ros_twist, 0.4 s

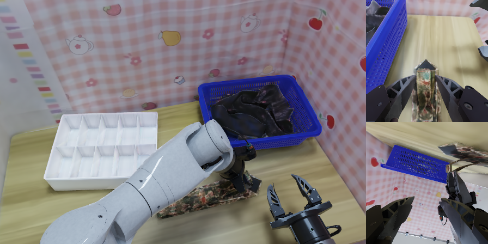R 355 -293 136, 100 0 0, 1 97 -23, 60. L 431 -230 61, -1 -53 -85, -100 1 1, 40. Camera 96 47 800, 61 -17 -78, -27 -96 0

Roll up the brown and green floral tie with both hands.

right_twist: {linear: {x: -0.022, y: 0.109, z: -0.015}, angular: {x: -0.03, y: -0.01, z: -0.01}}
right_gripper: {position: 0.060}
left_twist: {linear: {x: 0.002, y: 0.022, z: 0.120}, angular: {x: -0.04, y: 0.00, z: 0.01}}
left_gripper: {position: 0.030}
